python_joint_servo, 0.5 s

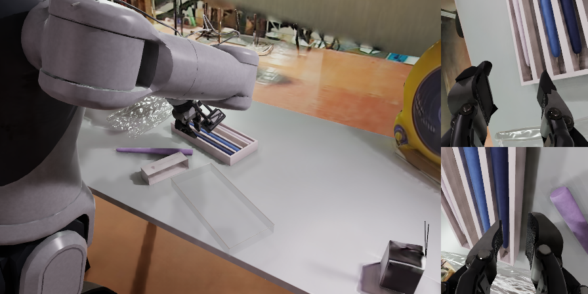R joints -15 -82 -8 -73 137 5 -70, 457 8 58, 32 -4 -95, -94 11 -33, 25. L joints 35 -61 -36 -50 132 -27 50, 543 129 112, 26 -80 -54, -66 26 -70, 44. Camera -254 -623 665, 66 49 -57, 60 -80 0
right.servo_j([-0.263, -1.433, -0.146, -1.269, 2.388, 0.093, -1.225])
right.gripper.move(0.025)
left.servo_j([0.618, -1.059, -0.628, -0.871, 2.300, -0.468, 0.874])
left.gripper.move(0.044)

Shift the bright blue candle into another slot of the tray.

right.servo_j([-0.259, -1.449, -0.178, -1.219, 2.399, 0.065, -1.191])
right.gripper.move(0.024)
